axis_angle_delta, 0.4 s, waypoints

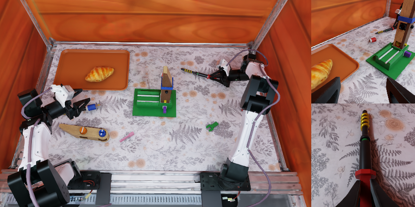R 525 -316 22, 29 79 -54, 94 -34 0, 13. L 287 268 211, 66 -71 -24, -74 -67 -2, 51. Camera -146 5 957, 48 -2 -88, 0 -100 3

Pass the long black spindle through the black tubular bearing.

right position: 0.0 0.0 2.0; gripper: 0.0
left position: 0.0 0.0 0.0; gripper: 5.2
